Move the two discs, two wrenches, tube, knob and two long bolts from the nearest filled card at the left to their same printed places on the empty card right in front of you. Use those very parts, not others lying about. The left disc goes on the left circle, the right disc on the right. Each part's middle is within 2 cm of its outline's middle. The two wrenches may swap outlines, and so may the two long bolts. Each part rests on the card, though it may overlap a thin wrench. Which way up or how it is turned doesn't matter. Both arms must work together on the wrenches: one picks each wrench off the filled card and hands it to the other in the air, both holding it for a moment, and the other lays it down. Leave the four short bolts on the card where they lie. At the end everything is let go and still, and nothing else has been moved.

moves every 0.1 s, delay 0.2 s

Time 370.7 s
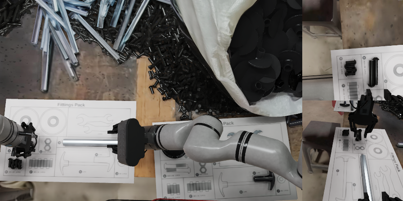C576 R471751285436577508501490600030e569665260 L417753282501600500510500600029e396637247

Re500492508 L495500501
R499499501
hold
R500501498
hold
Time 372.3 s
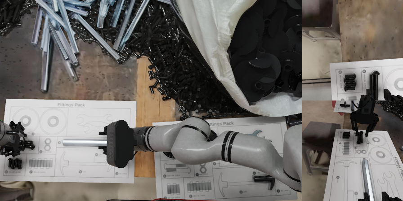C576 R464754284437577509502490599030e561664261 L409756283500600500509500600029e396638245

R494506498e491497502 L500506499
R497506500 L502507499
R499507500 L502508499
R499507499 L502508498
R499508499 L501507498
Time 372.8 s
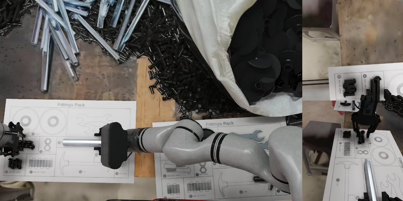C576 R461757284436577508501490599030e556664261 L409759284501600500509500600029e397641245

R499505498 L501505498
R499502498 L500502499
hold
hold
hold
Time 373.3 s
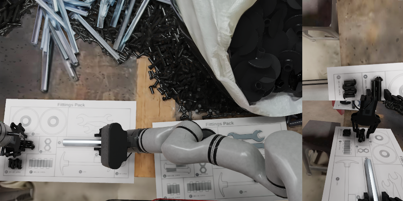C576 R461759284436577508501490600030e555666259 L409761283501600500509500600029e397642245

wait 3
R501500500500500501470 L500501499500501500470
R501500500500500501470 L500501499500501500470
R500500500500501500481 L500500499500500501481
R500500500500500500482 L500500499500500501481
R501500500501499500482 L500500499499500500481
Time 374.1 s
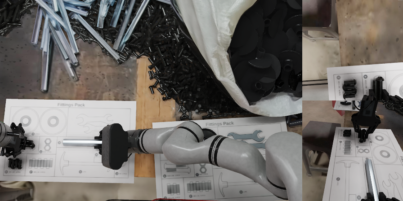C576 R461759283436576509503491600018e556666259 L409761283500600500509500600020e397642246

hold
hold
hold
hold
hold
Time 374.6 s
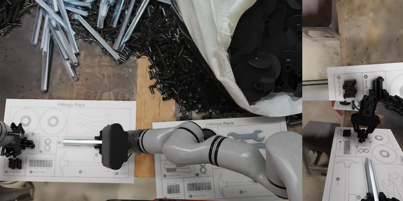C576 R461759283436576509502490599018e557665260 L409761283500600499509501600020e397641246

R500487500 L500487500
R500473500 L500473500
R513464502503498500490 L511463502
R530464501503497499490 L523460501
R541481503502498499490 L532475500
R541495504 L530491501
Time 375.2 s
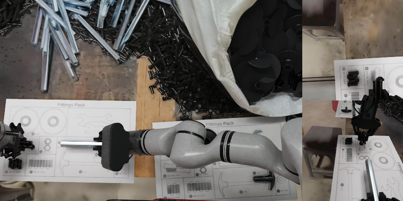C576 R465746280435576507500491600019e565660265 L416748281501600498509502600020e395636246

R539501498 L535499498
R523498499 L527499500e505510504
R524498500 L527499499e506512504
R529497497501499501490e529500488 L530501496
R537500496e533499485 L541500496
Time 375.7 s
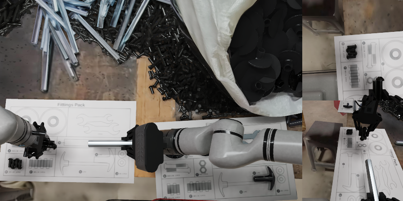C576 R482745280435576508500490600019e582657264 L428746281499600499508501600019e398636250

R526500499 L527499500
R524499498 L527499499
R528497497 L531500498
R537500496500500500490 L541500497
R525498500e520499485 L528499498e513514507
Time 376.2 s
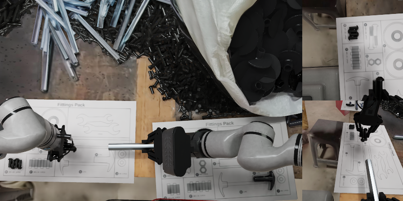C576 R497745278436576507499490599019e595654260 L444746279500600499508501600019e403641255

R523497501e520503480 L528499498501500499490e514515506
R528498495498500501490 L532500496
R537501494 L541500495
R526499500e517500481 L528500498
R525500498e516502477 L528499498
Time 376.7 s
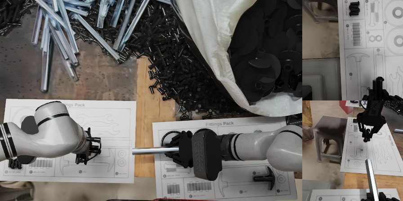C576 R512745277435576506496489599019e605651253 L460746277500600500507500600019e412648261

R529499495 L532499497
R537500494 L541499496e532519508
R525499498 L528500497e522517502
R525500497499501500490 L528500495
R530499496 L532500495
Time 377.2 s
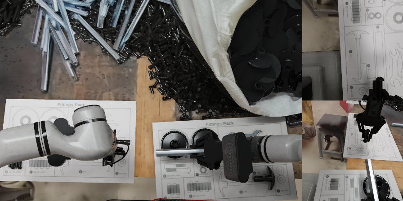C576 R527745275436576506497490599019e614650242 L475746276501600500508500600019e424654265

R539501495499500499490 L541499495
R525500496 L528499496e525517496
R523499497e505500483 L528499495e526519492
R529499496e505501480 L531501490
R537501493 L541499488499500499490
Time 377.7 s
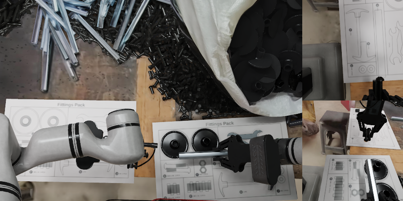C576 R540744274436576505495489599019e618649234 L488746275499600500508500600019e437660266

R524500495 L528498493
R524499497500500501490 L527498491e525509494
R529499496 L530499489e530510491
R536501495 L538499483
R522499496 L526499489
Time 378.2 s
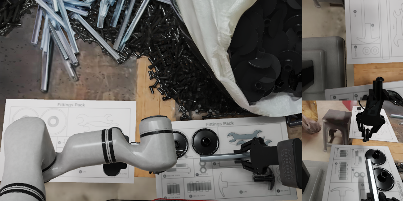C576 R556745272435576505494489599019e620649228 L503746270500600499507501600019e450664265

R514507498 L519507492
R511513499 L515514495
R511515499 L516514493500499499490
R504508500 L512510495
R500508502 L507509498
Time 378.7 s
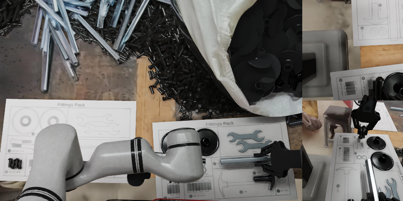C576 R567750270436577505495490599019e619650226 L513750266500600499507501600019e460666262

R497507502 L504510500
R496507502 L502509501
R497506502 L502507500
R497506502 L502507500
R497505502 L502507500
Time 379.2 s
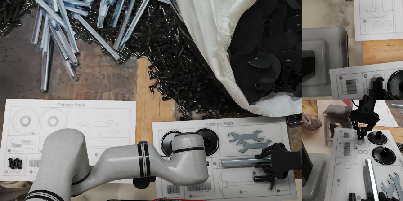C576 R568754270436577505495490599019e617654227 L514755265500600500506501600019e462667261

R496505502 L502507499
R497503502 L502504499
R497501502 L502501500
R498499502 L502500500
R498499502 L502500500
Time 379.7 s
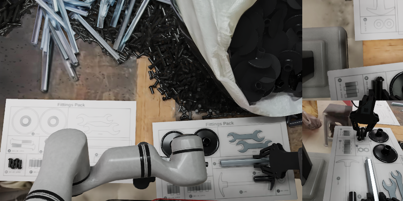C576 R567756270435576504495490599019e616656228 L514757265500600500507500600019e462667261

R498499502 L502500500
R498499502 L502500500
R499499501
R499500501
hold
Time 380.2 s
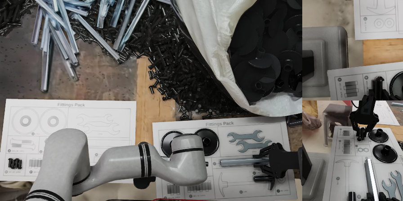C576 R567756270435576505495490599019e615656228 L515758265500600499507501600020e462667261

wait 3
R500500500500499500514 L500500500500500500514
R500500500500499500509 L500500500500500500509
R500500500500500500507 L500500500500500500508
hold
hold
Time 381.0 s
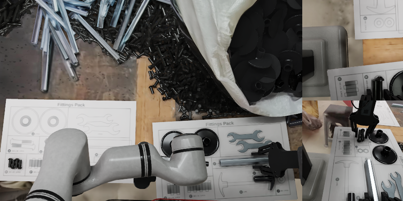C576 R567756270435576504494490599027e616655228 L515758265500600499507501600028e462666261

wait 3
R500490499 L500487500
R500481499 L500474500
R509470499499500498500 L488462507
R517463499497500497500 L475457514
R523469500497500495500 L474470516
R523479500497500495500 L481484512
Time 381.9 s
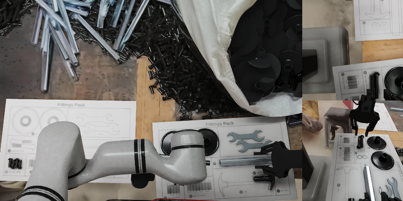C576 R568745270436577503495492600027e620649227 L512743267502600499507501600028e459664264

R518485500497500497500 L488491507e491502499
R514488500497500498500 L489493506e493504497
R511491501498500498500 L491495504
R509493501 L496497502
R507493500499500499500 L498499501
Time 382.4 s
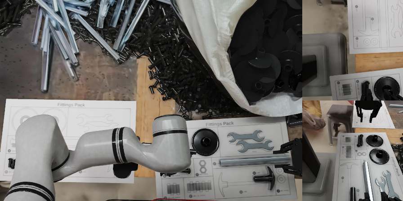C576 R577737270440580499495497600027e624640227 L506738271501600499507501600028e454663266

R506494500498500499500
R506494501
R506494501499500498500
R507495500
R504497501
